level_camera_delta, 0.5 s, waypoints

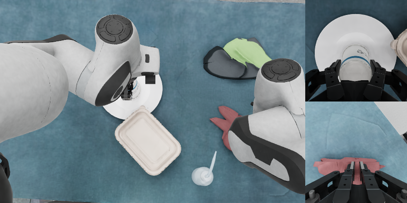R 319 816 95, 24 92 -31, -59 -12 -80, 10. L -70 823 272, 0 100 0, 0 0 -100, 56. Camera 889, 0 97 25, 100 0 0

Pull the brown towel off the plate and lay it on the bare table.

R507510492500499500536 L500499500500500501518
